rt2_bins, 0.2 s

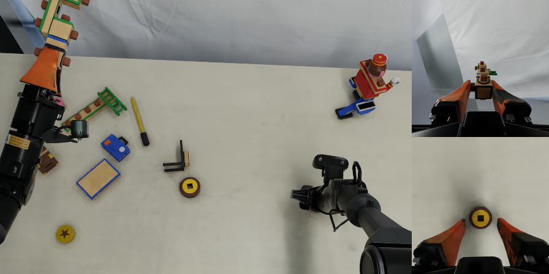R 308 -307 38, 25 -4 -97, -13 -99 1, 69. L 403 234 440, 90 -24 37, 43 25 -87, 42. Camera -17 -42 989, 46 2 -89, 4 -100 0

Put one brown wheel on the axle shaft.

0 129 128 123 128 128 128 78 128 128 128 128 128 128 255
